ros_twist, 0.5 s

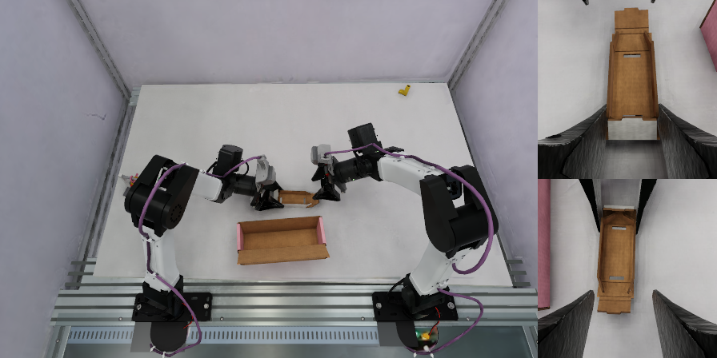R 308 -73 69, 1 86 -51, 100 -1 0, 55. L 303 22 19, -5 -95 -29, -100 5 2, 45. Camera -167 21 946, 50 4 -87, 0 -100 -4

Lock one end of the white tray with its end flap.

right_twist: {linear: {x: 0.000, y: 0.000, z: 0.000}, angular: {x: 0.00, y: 0.00, z: 0.00}}
right_gripper: {position: 0.054}
left_twist: {linear: {x: 0.000, y: -0.001, z: 0.001}, angular: {x: 0.01, y: 0.01, z: 0.00}}
left_gripper: {position: 0.034}
